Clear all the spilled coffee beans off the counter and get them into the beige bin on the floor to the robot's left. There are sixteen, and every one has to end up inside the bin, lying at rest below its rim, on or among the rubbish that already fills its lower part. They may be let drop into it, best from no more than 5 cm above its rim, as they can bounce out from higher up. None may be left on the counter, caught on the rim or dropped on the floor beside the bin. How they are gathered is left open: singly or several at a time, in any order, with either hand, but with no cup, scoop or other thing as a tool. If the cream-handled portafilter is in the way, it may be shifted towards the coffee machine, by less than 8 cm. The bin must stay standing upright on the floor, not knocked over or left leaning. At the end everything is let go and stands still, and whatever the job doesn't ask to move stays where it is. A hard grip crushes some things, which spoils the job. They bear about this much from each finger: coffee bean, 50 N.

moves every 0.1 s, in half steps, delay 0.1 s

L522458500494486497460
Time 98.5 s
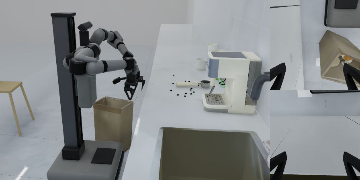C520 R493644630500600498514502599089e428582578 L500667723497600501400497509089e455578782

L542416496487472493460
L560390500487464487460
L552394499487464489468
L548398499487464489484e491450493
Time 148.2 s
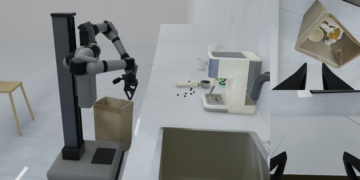C520 R493644630500600498514502599089e428582578 L486674763488598516402491482023e443559777

L568408459467496489500
L564412459467494491500
L567412465469494489500
L565412463469496491500
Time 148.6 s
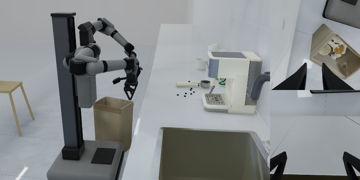C520 R493644630500600498514502599089e428582578 L500656753496600493402495483023e434554778

L564412461467496491500
L566414461467496491500
L564416461467496491500
L564416461467496491500
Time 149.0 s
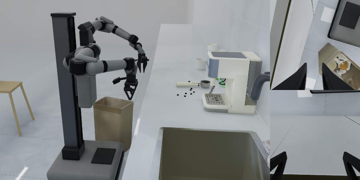C520 R493644630500600498514502599089e428582578 L515637744504595470402499482023e433552778

L564416457467498491500
L536456474481498496500
L507492491494498501500
L494510501
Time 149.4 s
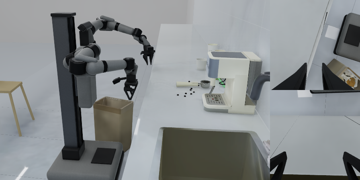C520 R493644630500600498514502599089e428582578 L526623738512589455402503481023e435551777

L496508500
L496506500
L496506500
L496506500
L498504500
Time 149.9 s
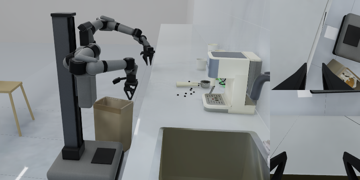C520 R493644630500600498514502599089e428582578 L525624738511588455402502480023e436551777

hold
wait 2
L510500497e508500499
L539496486502498496500e529502493
L579494470505494487500e559508486
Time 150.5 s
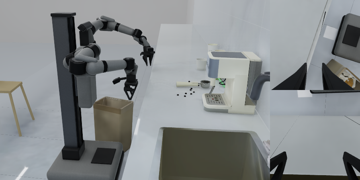C520 R493644630500600498514502599089e428582578 L526625737510589455402501480023e438552777

L617488444504490479500e586514477
L636492415502488478500e607526465
L646498392496484478500e622540453
L645498366490482477500e625554441
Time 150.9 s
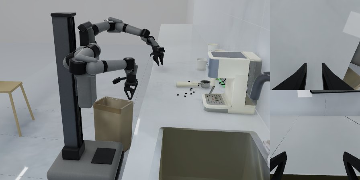C520 R493644630500600498514502599089e428582578 L550621727527587458406516471023e454556772

L633506353484478482500e621568429
L615516347479474488500e612580420
L591526352476470497500e598588413
L566538364474468503500e581590411
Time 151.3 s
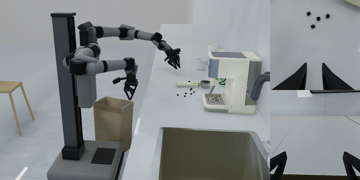C520 R493644630500600498514502599089e428582578 L576620700546577456415523452023e476568758

L544546381475470511500e561584413
L526552399478472516500e546576419
L510552421482476518500e531562430
L500542440486484516500e519546448
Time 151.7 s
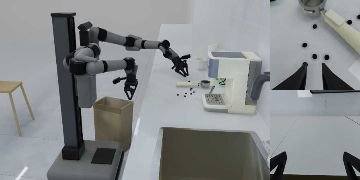C520 R493644630500600498514502599089e428582578 L585628679551573454427509433023e488583743

L498528464491490511500e511528469
L501510488496494504500e505512485
L504502502
L505498506
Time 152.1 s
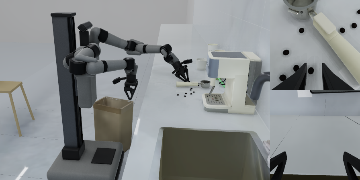C520 R493644630500600498514502599089e428582578 L585633671549573453430501428023e491588737

L505498506
L505496506
L505498506
L503498506
hold
